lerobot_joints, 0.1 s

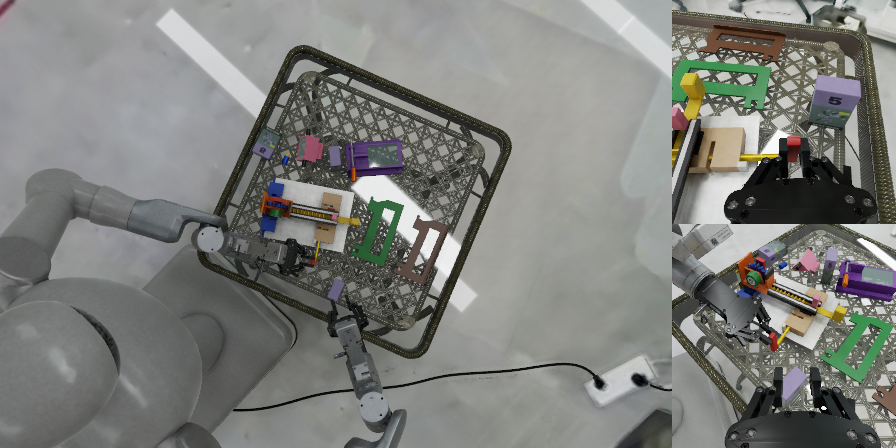R joints 5 89 -31 -107 58 -1 38, 388 -233 182, 39 76 -52, 90 -44 2, 25. L joints -29 29 72 -99 -40 18 6, 403 -106 68, 50 -75 -42, -83 -56 0, 11. Camera 414 -191 1491, 7 7 -99, 71 -70 0
{"right_j1.pos": 5.1, "right_j2.pos": 88.5, "right_j3.pos": -31.3, "right_j4.pos": -106.8, "right_j5.pos": 58.2, "right_j6.pos": -1.4, "right_j7.pos": 38.4, "right_grip.pos": 36, "left_j1.pos": -29.0, "left_j2.pos": 29.0, "left_j3.pos": 71.7, "left_j4.pos": -98.8, "left_j5.pos": -39.6, "left_j6.pos": 18.1, "left_j7.pos": 6.1, "left_grip.pos": 16}

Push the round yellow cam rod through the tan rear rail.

{"right_j1.pos": 5.1, "right_j2.pos": 88.5, "right_j3.pos": -31.3, "right_j4.pos": -106.8, "right_j5.pos": 58.2, "right_j6.pos": -1.4, "right_j7.pos": 38.4, "right_grip.pos": 35, "left_j1.pos": -29.5, "left_j2.pos": 29.1, "left_j3.pos": 71.4, "left_j4.pos": -98.0, "left_j5.pos": -39.9, "left_j6.pos": 17.8, "left_j7.pos": 5.3, "left_grip.pos": 0}
